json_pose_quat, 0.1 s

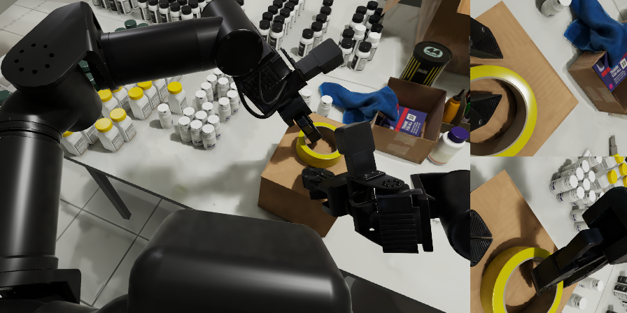R 396 -101 172, 62 38 -68, 52 -85 0, 0. L 522 -102 176, 27 -48 -83, -87 -50 1, 41. Camera 25 -19 726, 57 12 -81, 20 -98 0
{"right": {"position": [0.396, -0.101, 0.172], "rotation": [0.109, -0.883, -0.249, -0.383], "gripper": 0.000}, "left": {"position": [0.522, -0.102, 0.176], "rotation": [0.147, 0.829, -0.478, 0.249], "gripper": 0.041}}

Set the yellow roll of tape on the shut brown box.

{"right": {"position": [0.393, -0.101, 0.170], "rotation": [0.110, -0.885, -0.251, -0.376]}, "left": {"position": [0.514, -0.087, 0.204], "rotation": [0.148, 0.828, -0.478, 0.252], "gripper": 0.042}}
